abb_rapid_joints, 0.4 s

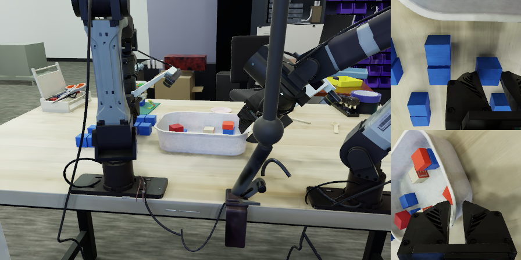R joints 64 59 27 -20 24 94, 193 -28 58, 62 32 -72, -40 -66 -64, 17. L joints 13 88 56 -58 0 103, 244 304 36, 0 1 -100, -100 1 0, 30. Camera -547 22 349, 93 10 -36, 11 -99 0
T_ROB_R: MoveAbsJ [64.1,58.8,27.1,-20.2,24.4,94.2], vmax, fine, tool0;
T_ROB_R: g_MoveTo 16.5;
T_ROB_L: MoveAbsJ [12.7,87.6,56.0,-58.1,-0.3,103.4], vmax, fine, tool0;
T_ROB_L: g_MoveTo 29.5;

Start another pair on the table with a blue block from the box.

T_ROB_R: g_MoveTo 15.8;
T_ROB_L: MoveAbsJ [12.9,87.4,55.8,-58.4,-0.8,103.3], vmax, fine, tool0;
T_ROB_L: g_MoveTo 17.9;
